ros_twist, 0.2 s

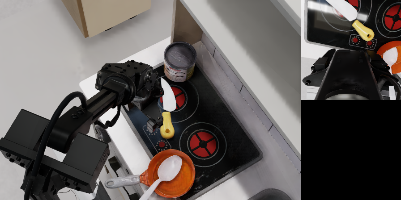R 202 143 67, 4 -2 -100, 23 -97 3, 51. Camera 39 -165 873, 21 37 -91, 87 -50 0

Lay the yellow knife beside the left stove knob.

twist: {linear: {x: 0.027, y: -0.020, z: -0.022}, angular: {x: 0.00, y: 0.09, z: 0.62}}
gripper: {position: 0.051}
